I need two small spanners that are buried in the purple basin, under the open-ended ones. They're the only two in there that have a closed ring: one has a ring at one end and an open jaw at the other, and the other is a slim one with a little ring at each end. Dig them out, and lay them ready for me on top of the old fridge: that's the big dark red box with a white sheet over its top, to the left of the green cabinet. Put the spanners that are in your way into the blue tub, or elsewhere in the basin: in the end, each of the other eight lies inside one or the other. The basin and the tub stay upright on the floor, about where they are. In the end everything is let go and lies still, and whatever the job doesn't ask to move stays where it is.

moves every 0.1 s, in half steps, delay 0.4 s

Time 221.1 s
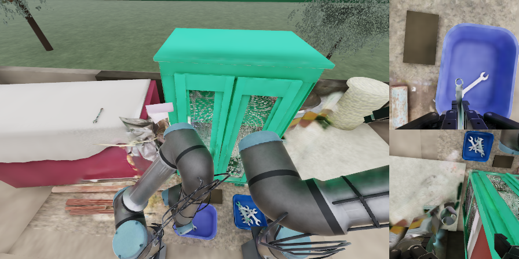C547 R649586336501587549400501499088 L494770330500600500503500400010

L448340532500462500491
L435328532500456500491
L427322533500452500491
L419318534500448500491
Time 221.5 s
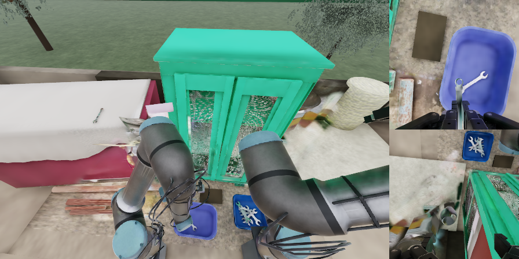C547 R649586336501587549400501499088 L491757332500600500512500401010

L413318533500444500491
L405318530500442500491
L399320529500440500491
L392324526500438500491
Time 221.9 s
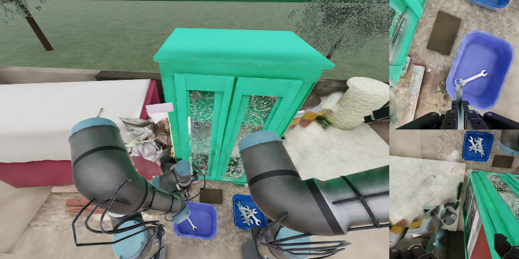C547 R649586336501587549400501499088 L483737337500600500530500405010

L386326526500438500491
L378330523500436500491
L374334522500436500491
L368338519500436502491
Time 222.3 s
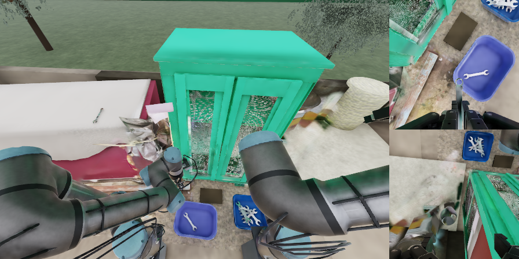C547 R649586336501587549400501499088 L470713341500600500555500417010

L364342519500436502491
L361344518500436500491
L359346518500436500491
L359348518500436500491
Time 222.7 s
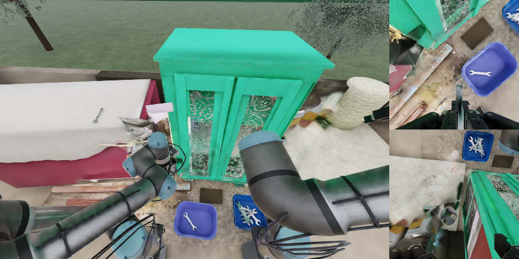C547 R649586336501587549400501499088 L455693344500600499575500434010

L358350520500438500491
L358352526500440500491
L355356534500442500491
L353362546498446500491
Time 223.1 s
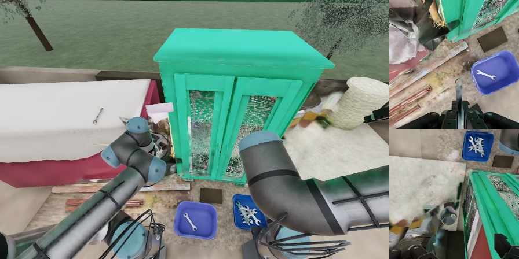C547 R649586336501587549400501499088 L441677346499600499589500454010

L352368556498448500491
L352378572498452500491
L352386586500454500491
L356400604500460500491
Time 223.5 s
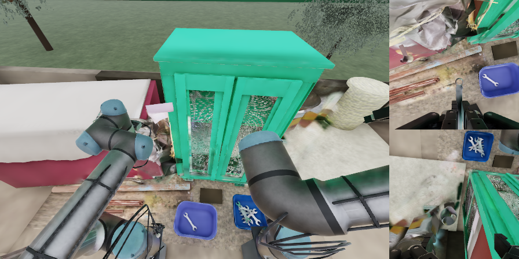C547 R649586336501587549400501499088 L423659350500600499597500478010

L358412619500466500491
L366432636500478500491
L370446649500486500491
L380466662500492500491
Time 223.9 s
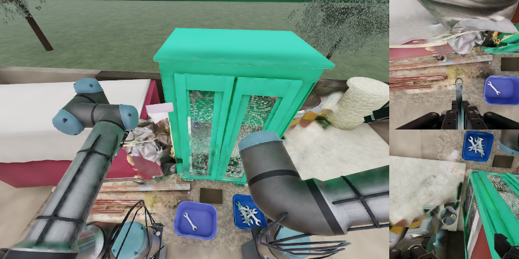C547 R649586336501587549400501499088 L406644359500600499600500498010

L387480671
L394492678
L398500681
L405506677
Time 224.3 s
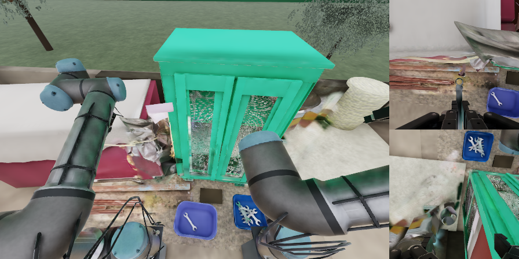C547 R649586336501587549400501499088 L390636375500600499600500507010

L409512672
L420530653
L428546636
L444568608
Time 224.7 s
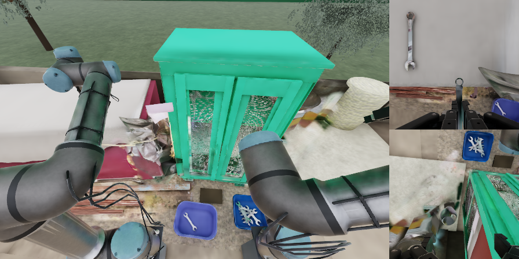C547 R649586336501587549400501499088 L376634399500600499600500508010

L455584583
L468586558
L479584540
L487572525
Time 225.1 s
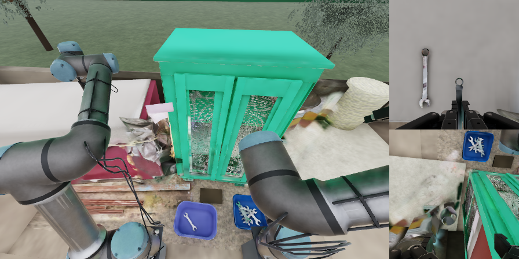C547 R649586336501587549400501499088 L368638414500600499600500508010

L492560515
L495542509500502500514
L495528505500502500511
L498516504500502500511
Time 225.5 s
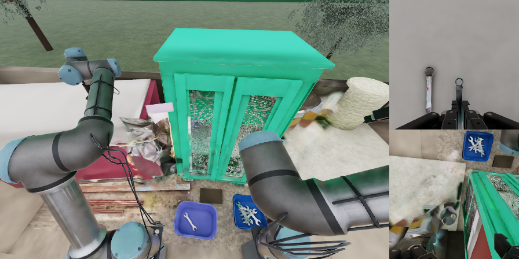C547 R649586336501587549400501499088 L365647421500600499600500508010

L498510504498500500511
L500508502
L500506502
hold
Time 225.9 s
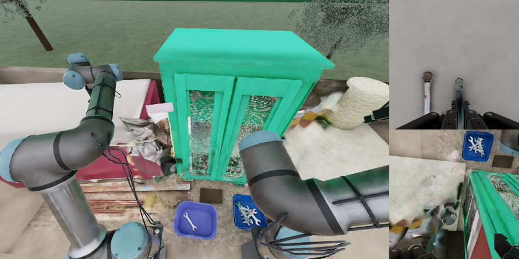C547 R649586336501587549400501499088 L364652422500600499600500508020

hold
hold
hold
hold
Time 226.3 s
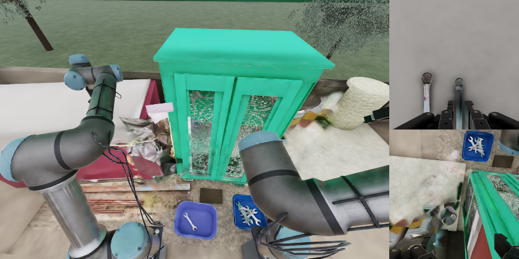C547 R649586336501587549400501499088 L364653422500600498600500508020

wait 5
L500482500
L500466500
L500442498502500500540
L499424494502500500540
L500408486500500500540
L501396478500500500540
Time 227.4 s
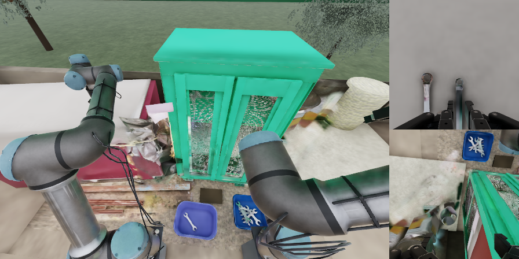C547 R649586336501587549400501499088 L364651422500600498600500508020

L500398470500500500540
L500404466500500500537
L500418468500500500527
L500430470500500500527
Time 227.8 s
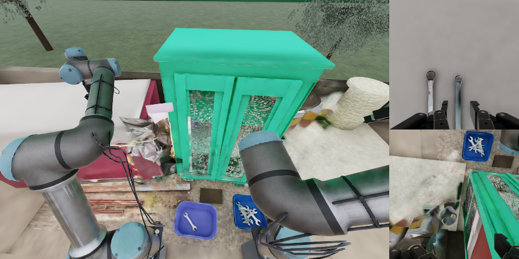C547 R649586336501587549400501499088 L364641421500600498600500508056

L501452480500500500513
L500468486
L499482492
L499490496
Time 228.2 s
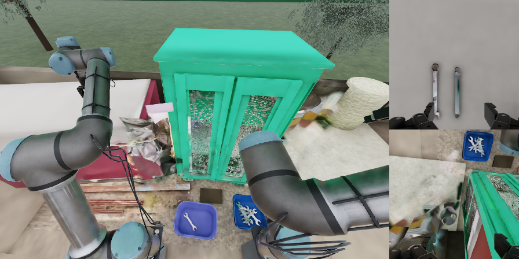C547 R649586336501587549400501499088 L364631417500600498600500508087

L499494496
L498496498
L498496498
hold
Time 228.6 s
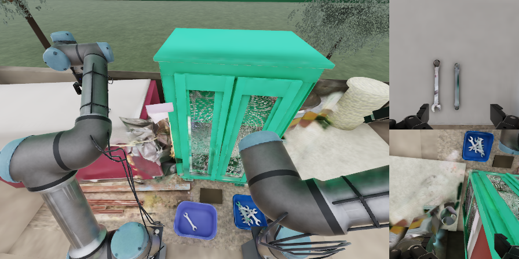C547 R649586336501587549400501499088 L365628416500600498600500508088

hold
hold
hold
hold
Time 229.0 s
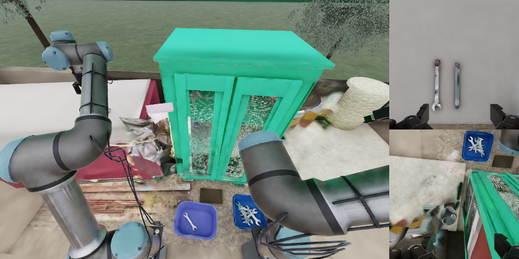C547 R649586336501587549400501499088 L364628416500600498600500508088

hold
hold
hold
hold
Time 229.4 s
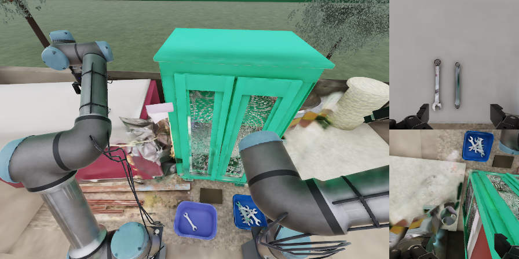C547 R649586336501587549400501499088 L364628416500600498600500508088

hold
hold
hold
hold
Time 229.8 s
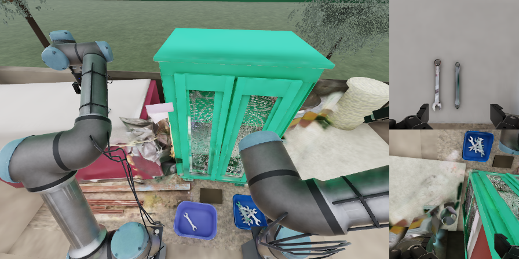C547 R649586336501587549400501499088 L364628416500600498600500508088

hold
hold
hold
hold
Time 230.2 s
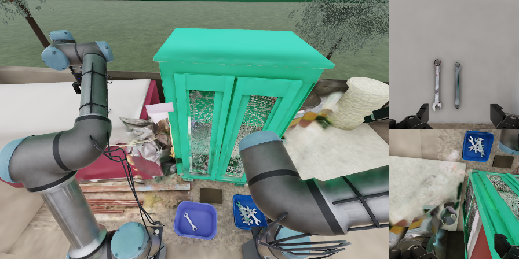C547 R649586336501587549400501499088 L364628416500600498600500508088

done
